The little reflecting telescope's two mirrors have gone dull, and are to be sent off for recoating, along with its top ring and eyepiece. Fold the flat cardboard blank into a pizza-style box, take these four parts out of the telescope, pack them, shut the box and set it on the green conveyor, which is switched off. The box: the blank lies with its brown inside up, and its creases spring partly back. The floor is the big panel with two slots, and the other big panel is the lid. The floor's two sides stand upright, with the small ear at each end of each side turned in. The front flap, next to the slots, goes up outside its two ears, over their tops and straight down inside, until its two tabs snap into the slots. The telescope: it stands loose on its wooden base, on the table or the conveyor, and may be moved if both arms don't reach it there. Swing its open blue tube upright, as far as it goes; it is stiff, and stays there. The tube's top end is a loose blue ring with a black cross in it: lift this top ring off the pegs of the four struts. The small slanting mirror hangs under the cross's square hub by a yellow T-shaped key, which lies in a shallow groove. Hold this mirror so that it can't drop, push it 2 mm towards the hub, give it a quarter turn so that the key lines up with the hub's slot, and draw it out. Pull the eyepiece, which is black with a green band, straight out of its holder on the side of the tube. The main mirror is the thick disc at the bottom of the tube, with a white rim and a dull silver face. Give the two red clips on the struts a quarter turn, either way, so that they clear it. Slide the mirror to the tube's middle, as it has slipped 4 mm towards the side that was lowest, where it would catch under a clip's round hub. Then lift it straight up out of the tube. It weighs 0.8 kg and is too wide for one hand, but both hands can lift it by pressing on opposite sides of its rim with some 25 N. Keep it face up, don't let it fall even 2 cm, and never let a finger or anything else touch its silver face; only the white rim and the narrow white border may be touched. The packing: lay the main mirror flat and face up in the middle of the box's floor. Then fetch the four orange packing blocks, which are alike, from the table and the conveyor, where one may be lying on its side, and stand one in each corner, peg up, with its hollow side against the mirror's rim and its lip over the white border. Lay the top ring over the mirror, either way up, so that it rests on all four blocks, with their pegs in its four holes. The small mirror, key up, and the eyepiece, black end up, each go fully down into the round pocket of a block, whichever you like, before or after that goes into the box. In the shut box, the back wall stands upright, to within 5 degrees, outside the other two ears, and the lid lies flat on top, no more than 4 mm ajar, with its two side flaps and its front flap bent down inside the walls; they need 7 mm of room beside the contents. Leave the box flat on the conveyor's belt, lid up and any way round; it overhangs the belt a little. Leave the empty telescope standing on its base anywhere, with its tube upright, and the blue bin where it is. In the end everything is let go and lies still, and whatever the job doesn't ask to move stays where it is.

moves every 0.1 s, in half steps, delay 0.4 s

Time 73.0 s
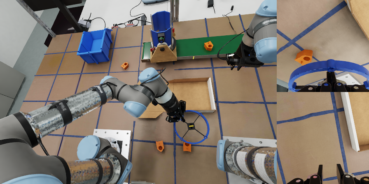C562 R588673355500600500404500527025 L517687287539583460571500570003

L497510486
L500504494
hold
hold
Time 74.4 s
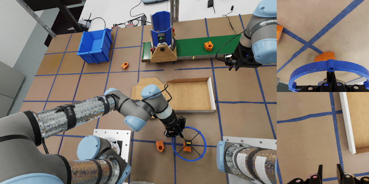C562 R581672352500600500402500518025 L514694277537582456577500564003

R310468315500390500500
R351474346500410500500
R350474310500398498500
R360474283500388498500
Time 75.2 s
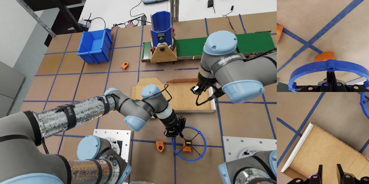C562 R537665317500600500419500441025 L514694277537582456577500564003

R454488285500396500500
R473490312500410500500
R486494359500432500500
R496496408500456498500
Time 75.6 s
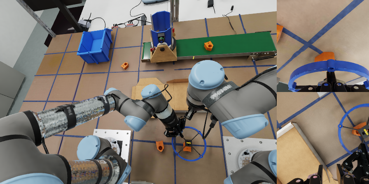C562 R525662293500600500451500413025 L514694277537582456577500564003

R500498446500474498500
R502500472500486498500
R501502486500494500500
R502502494
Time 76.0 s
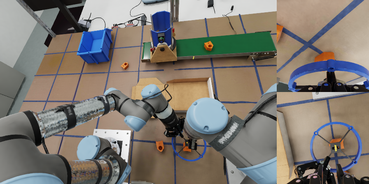C562 R521661273500600500482500402025 L514694277537582456577500564003

hold
hold
hold
hold
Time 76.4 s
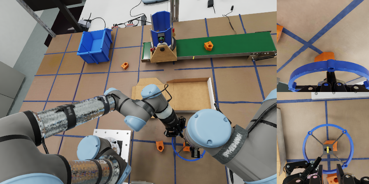C562 R521661269500600500490500401025 L514694277537582456577500564003

hold
R496530504
R495594506
R496656502
R502672498
R504638496
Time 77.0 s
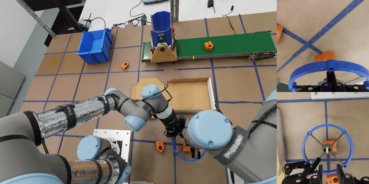C562 R521661268500600500490500400025 L514694277537582456577500564003

R506592496
R504550496
R504524498
R502512500
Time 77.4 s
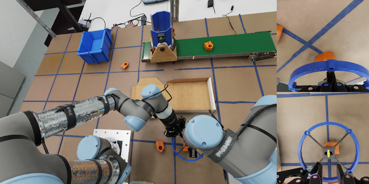C562 R521675269500600500490500400025 L514694277537582456577500564003

R502506500
hold
hold
hold
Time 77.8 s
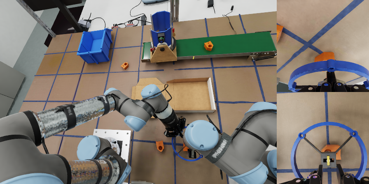C562 R521684268500600500490500400025 L514694277537582456577500564003

hold
hold
R500502500500500500494 L498512500498502500497
R498506500500500500494 L494524500498504500497
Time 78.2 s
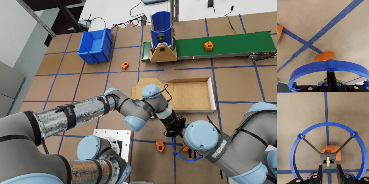C562 R521684268500600500490500401025 L514694277537582456577500564003

R498510500500500500494 L492536501498506500497
R498514500 L492540501498508500497
R500520500 L494538500498506500497
R500524500 L496538500
R500528500 L498532500
R500532500 L502528500
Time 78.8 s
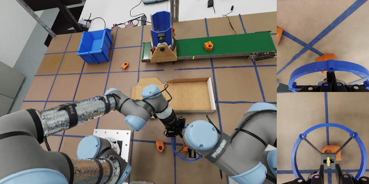C562 R521685268500600500490500401020 L514697277536582455578500562003

R498534500 L504524500
R498534500500502500500 L504520500
R498526498 L504516498
R500524498 L502512498
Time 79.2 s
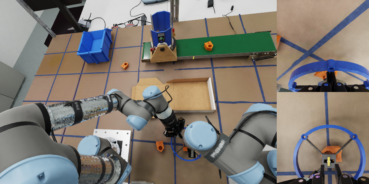C562 R521688268500600500490500401020 L513701277535581454579500561003

R500522498 L502512498
R500522498 L500510498
R500522500 L500510498
R500520500 L500508498
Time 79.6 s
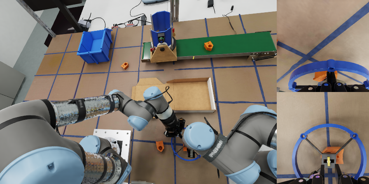C562 R521692268500600500489500401020 L514703277535581454579500561003

R500518500 L500508498
R500516500 L500508498
R498516500 L500506498
R498514500 L500506498
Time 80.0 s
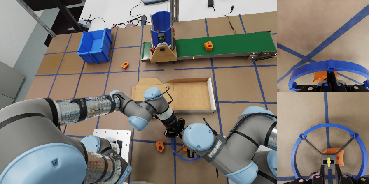C562 R521694268500600500489500401020 L514704277535581454579500561003

R498514500 L500504498
R500512498500502500500
R500512498
R500510498 L500502498
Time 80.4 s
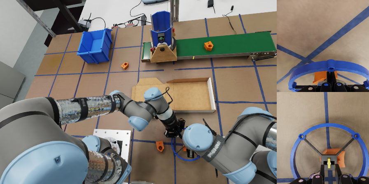C562 R521696268500600500489500401020 L514705277535581454579500561003

R500510498
R500508500 L500502500
R500508500
R500508500
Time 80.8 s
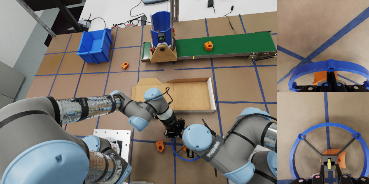C562 R521697268500600500488500401020 L514705277535581454579500561003

R500508500
R500508500 L500502500
R500510500
R500510500
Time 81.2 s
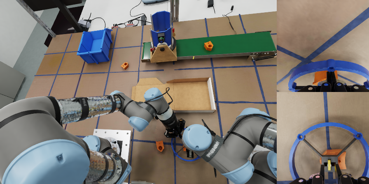C562 R521698268500600500488500401020 L514705277535581454579500561003

R500510500
R500508500
R500504500
hold
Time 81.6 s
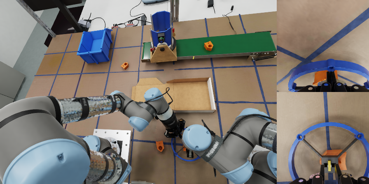C562 R521699268500600500488500401020 L514705277535581454579500561003

hold
hold
R500508498500492500500
R498512498500484500500
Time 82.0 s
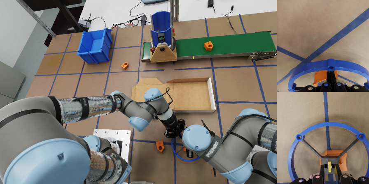C562 R521700268500600500488500401020 L514706277535581454579500561003

R498518498500478500500
R498516498500478500500
R498514498500484500500
R500512498500490500500
R500510500
R500510500
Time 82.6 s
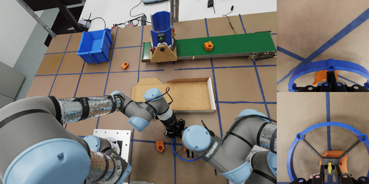C562 R521702268500600500493500400020 L514706277535581454579500561003

R500506500500498500480
R500504500500498500480
R500502500500500500480
hold
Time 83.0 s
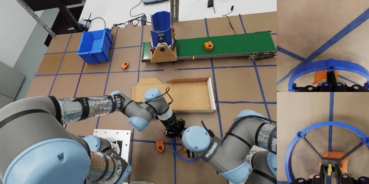C562 R521703268500600500498500400020 L514706277535581454579500561003

R500500500500500500492
R500500500500500500493
R500500500500500500493
hold
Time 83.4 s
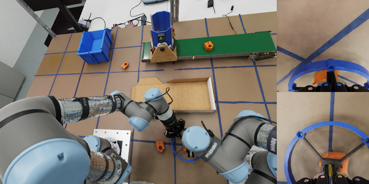C562 R521704268500600500499500400007 L514706277535581454579501561003

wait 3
R500500500500542500493
R500500500500584500493
R500500500500622500493
R500500500500648500493
R500500500500660498493
R502500500500666498493
R500500500500670498493
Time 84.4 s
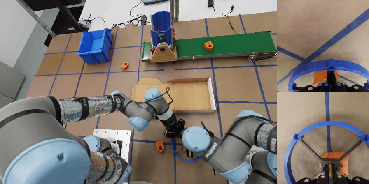C562 R521704268500600500485500401007 L514706277535581454579500561003

R502500500500672500493
R502500500500672500493
R502500500500672500493
R502500500500632500515
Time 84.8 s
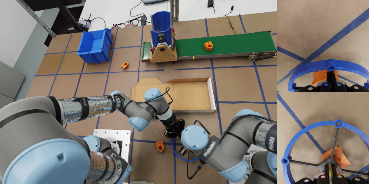C562 R521704268500600500428500430007 L514706277535581454579500561003

R502500500498590500515
R502500500498550500515
R502500500498526500515
R502500498500512500508
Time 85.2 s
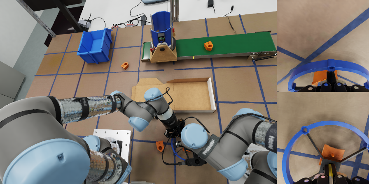C562 R520704268500600500400500503007 L514705277535581454579500561003

hold
hold
hold
hold
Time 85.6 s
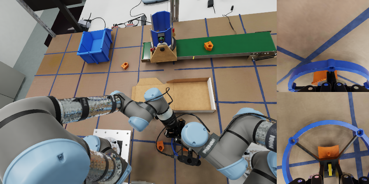C562 R521704268500600500403500524022 L514705277535581454579500561003

hold
hold
hold
R500488502
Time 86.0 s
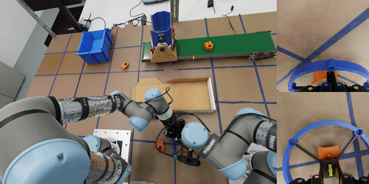C562 R521704268500600500403500526022 L514705277535581454579500561003

R500476502
R500464502
R496464504
R496472502
R496482502
R498490502
R498494502
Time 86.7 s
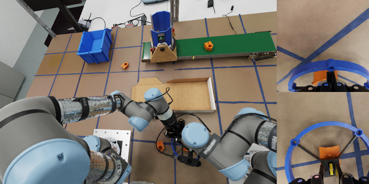C562 R521702268500600500403500525022 L514706277535581454579500561003

R498496502
R498498502
hold
hold
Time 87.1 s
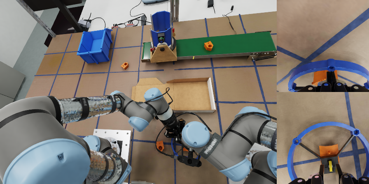C562 R521700268500600500403500525022 L514706277535581454579500561003

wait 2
R500488500 L500498500
R500476500
R500464500 L500496500
R500458500 L500494500
R500458500 L500492502
R500456500 L500492502
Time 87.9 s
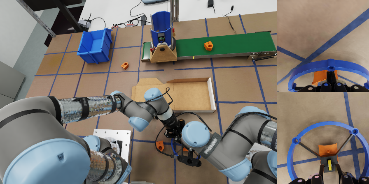C562 R521698268500600500403500525022 L514706277535581454579500561003

R502456500 L502492502
R502456498 L502492504
R502458498 L502492504
R502460498 L502492504
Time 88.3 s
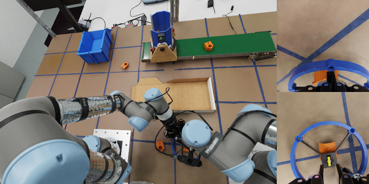C562 R521694268500600500403500525022 L514705276535581453579501561003

R500466498 L502492502
R500476500 L502490502
R500484500 L502488502
R500492498 L502484502
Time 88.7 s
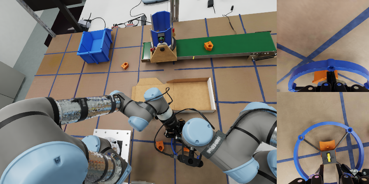C562 R521688268500600500403500525022 L514705276535581453579501561003

R500496498 L502480502
L502478504
L502478504
L502478504
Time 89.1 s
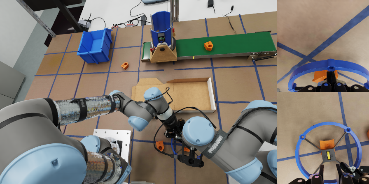C562 R521686268500600500403500525022 L514704276535581453579501561003

L502480502
L502482502
L502482502
L502484502
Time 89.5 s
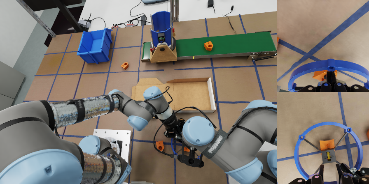C562 R521685268500600500403500525022 L514702276535581453579501561003

L502486502
L502486502
L502488502
L502488502
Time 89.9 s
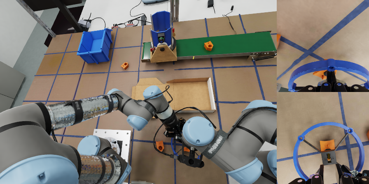C562 R521685268500600500403500525022 L514699276535581453579501561003

L502488502
L502488502
L502488502
L502490504
